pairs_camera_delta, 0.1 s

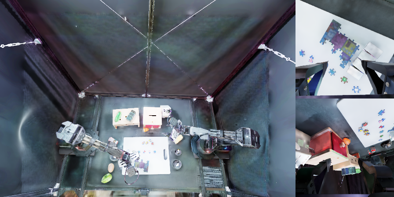R 131 228 1108, -69 9 72, -46 70 -54, 63. L -98 444 1075, 29 52 80, -87 49 0, 63. Camera 1252, 4 -44 -90

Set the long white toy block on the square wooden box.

R: position x=+0 y=+0 z=+0 | L: position x=-19 y=+1 z=+3 rotation rx=+0.4 ry=-1.3 rz=+20.5
